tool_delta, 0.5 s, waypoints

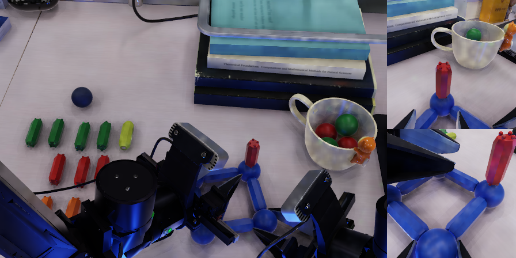R 101 590 324, -75 36 56, 60 1 80, 34. L 41 547 377, 71 25 66, 69 -3 -72, 36. Camera 609, 0 77 64, 100 0 0

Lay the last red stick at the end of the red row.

R499506501497499500466 L512505511496513504501
